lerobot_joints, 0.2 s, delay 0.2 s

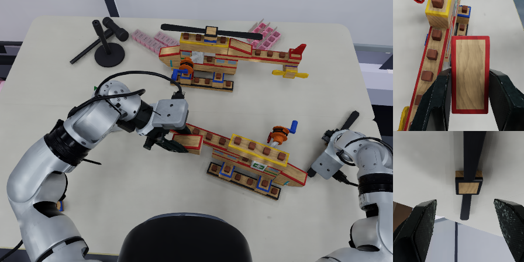R joints -45 -68 32 31 -63 -42 49, 328 -369 53, 35 -34 -87, 67 75 -2, 55. L joints -81 55 -51 2 -42 36 -75, 272 19 187, -18 -70 -69, -98 21 4, 31. Camera 63 -5 700, 42 1 -91, 1 -100 0
{"right_j1.pos": -45.0, "right_j2.pos": -68.4, "right_j3.pos": 31.5, "right_j4.pos": 31.1, "right_j5.pos": -62.8, "right_j6.pos": -41.9, "right_j7.pos": 49.1, "right_grip.pos": 68, "left_j1.pos": -81.1, "left_j2.pos": 54.7, "left_j3.pos": -50.6, "left_j4.pos": 1.7, "left_j5.pos": -41.5, "left_j6.pos": 36.3, "left_j7.pos": -75.0, "left_grip.pos": 38}

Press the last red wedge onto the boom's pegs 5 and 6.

{"right_j1.pos": -45.0, "right_j2.pos": -68.4, "right_j3.pos": 31.5, "right_j4.pos": 31.1, "right_j5.pos": -62.8, "right_j6.pos": -41.9, "right_j7.pos": 49.1, "right_grip.pos": 68, "left_j1.pos": -89.9, "left_j2.pos": 38.4, "left_j3.pos": -54.9, "left_j4.pos": 28.5, "left_j5.pos": -33.5, "left_j6.pos": 23.2, "left_j7.pos": -85.2, "left_grip.pos": 0}
